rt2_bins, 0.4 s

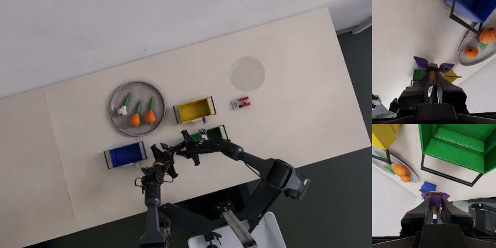R 291 141 107, 11 77 -62, -95 -11 -31, 26. L 283 184 117, 31 -33 -89, 92 34 19, 15. Camera 339 94 1481, 4 -1 -100, -28 -96 0

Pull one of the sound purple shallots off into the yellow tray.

0 129 127 129 130 128 127 204 128 131 127 130 128 128 255
